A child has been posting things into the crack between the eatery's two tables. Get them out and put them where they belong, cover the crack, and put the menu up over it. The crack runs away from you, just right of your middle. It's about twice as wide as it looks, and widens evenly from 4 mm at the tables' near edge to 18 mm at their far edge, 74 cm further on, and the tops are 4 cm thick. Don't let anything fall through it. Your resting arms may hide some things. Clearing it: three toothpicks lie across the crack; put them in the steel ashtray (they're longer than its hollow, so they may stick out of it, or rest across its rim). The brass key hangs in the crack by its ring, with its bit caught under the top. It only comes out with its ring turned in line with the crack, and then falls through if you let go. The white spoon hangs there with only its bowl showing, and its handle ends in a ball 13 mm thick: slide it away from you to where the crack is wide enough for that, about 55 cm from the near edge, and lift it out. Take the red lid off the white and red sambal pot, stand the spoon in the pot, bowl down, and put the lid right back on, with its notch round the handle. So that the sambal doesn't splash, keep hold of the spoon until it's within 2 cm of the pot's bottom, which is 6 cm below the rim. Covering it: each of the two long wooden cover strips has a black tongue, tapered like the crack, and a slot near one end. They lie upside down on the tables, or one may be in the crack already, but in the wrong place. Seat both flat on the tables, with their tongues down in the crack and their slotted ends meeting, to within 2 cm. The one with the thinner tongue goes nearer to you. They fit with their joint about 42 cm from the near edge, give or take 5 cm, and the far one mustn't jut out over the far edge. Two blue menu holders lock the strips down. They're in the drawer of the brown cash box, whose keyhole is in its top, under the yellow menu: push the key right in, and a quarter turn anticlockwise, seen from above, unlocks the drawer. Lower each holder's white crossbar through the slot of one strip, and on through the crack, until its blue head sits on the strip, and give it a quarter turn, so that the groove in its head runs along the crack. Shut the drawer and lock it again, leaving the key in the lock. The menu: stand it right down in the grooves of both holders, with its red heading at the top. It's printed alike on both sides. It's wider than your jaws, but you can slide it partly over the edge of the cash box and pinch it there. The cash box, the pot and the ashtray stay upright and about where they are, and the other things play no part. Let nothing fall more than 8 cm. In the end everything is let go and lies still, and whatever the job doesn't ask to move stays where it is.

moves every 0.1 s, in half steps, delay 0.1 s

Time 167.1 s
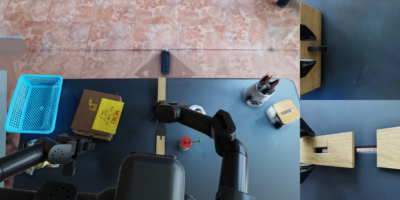C566 R512807380502588548400500504043e564711307 L414795328509593536403500524033e362687266

R500512500
R500514500
R500512500
R500510498498502500490
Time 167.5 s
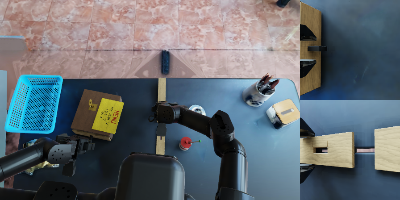C566 R512809380502588548400500504043e563712307 L414795328509593536403500524033e362687266

R500506500496502501490
R498504500
R498502502496500499490
R498502502494500499490
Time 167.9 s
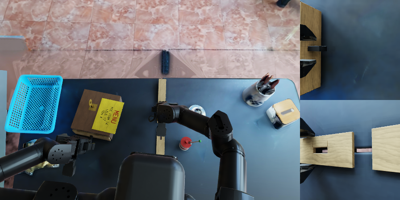C566 R512811380502589545400500505043e561713307 L414795328509593536403500524033e362687266

R499500504
R499500504496500501490e494506499
R500502498
R499502492
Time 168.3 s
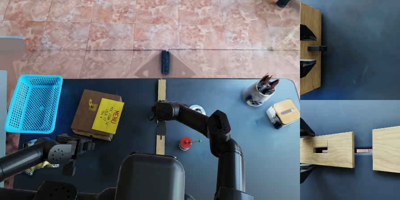C566 R512811380502590543400500505043e560713307 L414795328509593536403500524033e362687266

R501502492
R499502492
R499502492
R500502488
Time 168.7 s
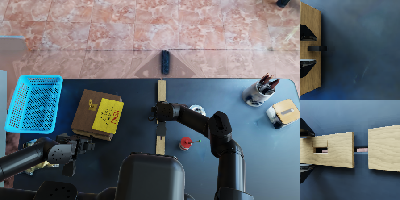C566 R512811378502590543400500505043e561714307 L414795328509593536403500524033e362687266

R500502490
R499502492
R498502490
R501502492
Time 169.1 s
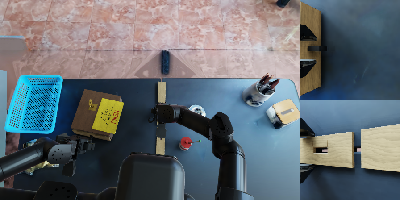C566 R512812377502590543400500505043e562714306 L414795328509593536403500524033e362687266

R499502494
R500500498
hold
hold
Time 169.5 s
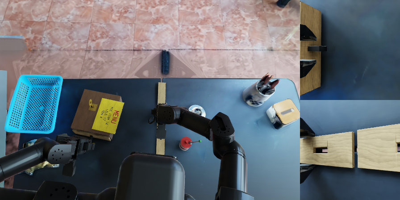C566 R512812376502590543400500505043e563714306 L414795328509593536403500524033e362687266

hold
R500500500500500500517
R500500500500500500517
R500500500500500500515
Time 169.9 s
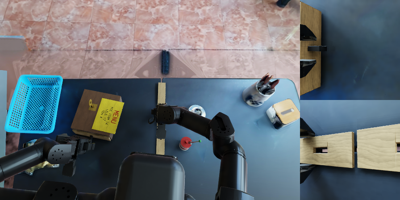C566 R512812376502590543400500505054e563714306 L414795328509593536403500524033e362687266

R500500500500500500505
R500496498
R499492496
R501484494
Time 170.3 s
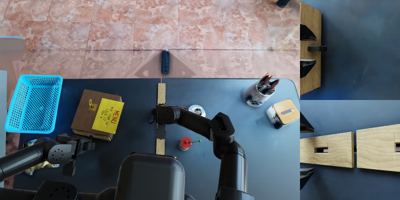C566 R512811375502591542400500505058e564714306 L414795328509593536403500524033e362687266

R501478494
R499478494
R497482496
R497486496
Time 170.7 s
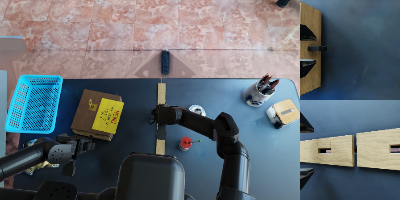C566 R512808374502591542400500505058e567713306 L414795328509593536403500524033e362687266

R500488498
R500488498
R500488498
R500488498
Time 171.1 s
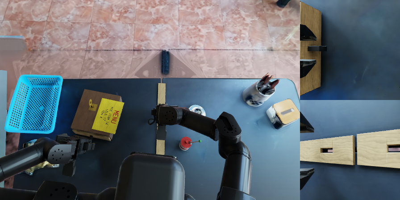C566 R512806373502591542400500505058e568712306 L414795328509593536403500524033e362687266

R500494498
hold
hold
hold
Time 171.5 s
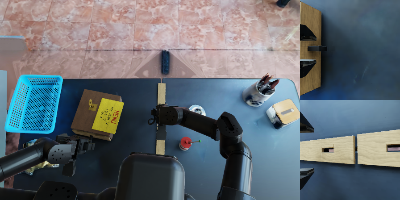C566 R512805373502591542400500505058e569712305 L414795328509593536403500524033e362688266

L503512504
L505522507
L503530508
L501528508
L501524508498502500500
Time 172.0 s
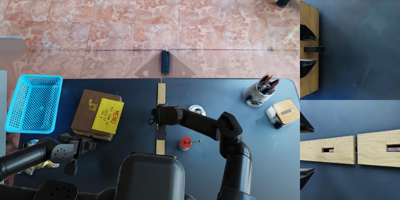C566 R512805373502591542400500505058e569712305 L415800330509593537403500524033e363690269

L501520506
L501516506
L501516504
L503514506
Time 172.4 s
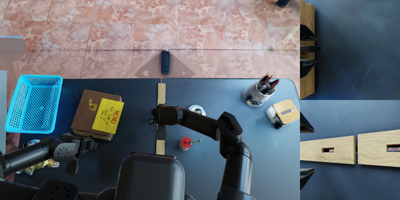C566 R512805373502590543400500505058e569712306 L415804332509593536403500525033e364692272

L501514504
L500512502
L500506500
hold
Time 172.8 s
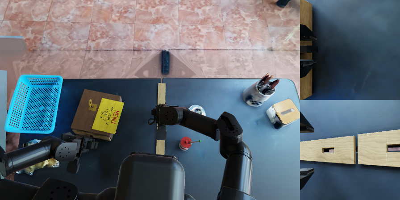C566 R512805373502590543400500505058e569712306 L415806332509593536403500524033e365693273

hold
hold
L502500500500500500467
L502500500500500500467
L500500500500500500478
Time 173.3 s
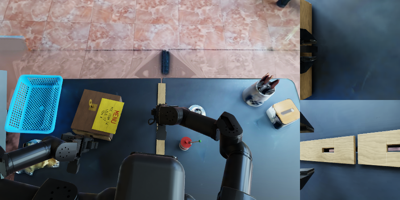C566 R512805373502590542400500505058e569712306 L416806332509593536403500524013e365693273

L498500500500500500488
L500500500500500500488
L500500500500500500488
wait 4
L497500496
L496500491
L494500479
L492500469
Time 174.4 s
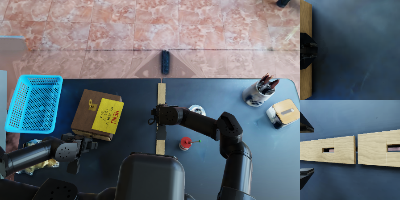C566 R512805373502590542400500505058e569712306 L415806331509593536403500524013e364692272

L488500457
L486500448
L485500438
L484500436
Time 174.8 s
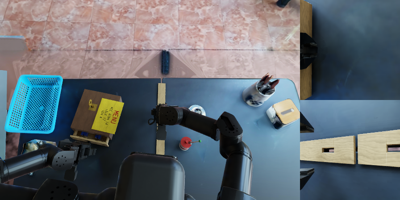C566 R512805373502590542400500505058e569712306 L413806321509593536403500525013e362690266

L484500434
L484500436
L491500459
L492500465
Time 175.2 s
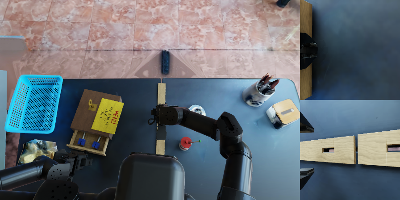C566 R512805373502590542400500505058e569712306 L410806311509593536403500524012e361687260

L490500465
L491500461
L493500471
L493500475
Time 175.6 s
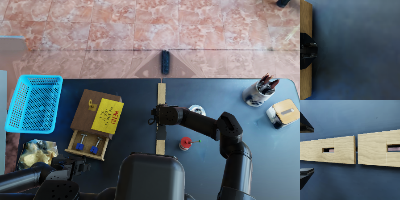C566 R512805373502590542400500505058e569712306 L408806305509593536403500525012e360685257

L496500478
L496500480
L497500482
L496500480
